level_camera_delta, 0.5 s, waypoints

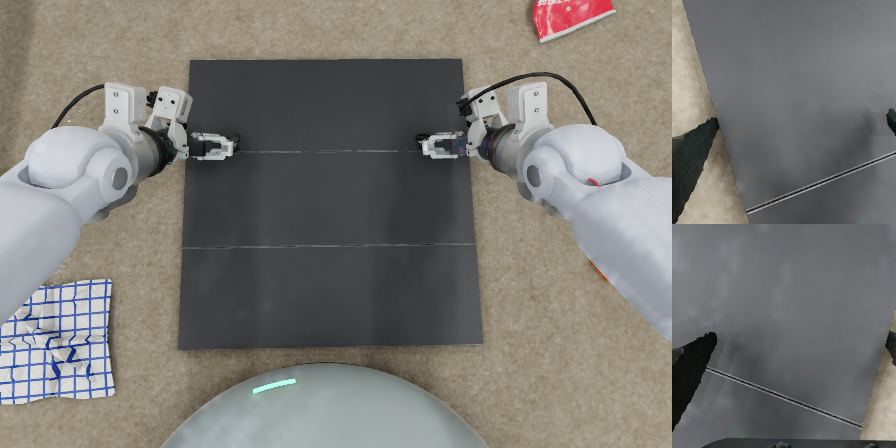R 197 717 292, -30 82 48, 94 16 32, 101. L -203 716 286, 28 83 49, 95 -15 -29, 101. Camera 732, 2 99 17, 100 -2 0

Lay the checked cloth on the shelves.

R527452476499501498500 L472452474500498502500
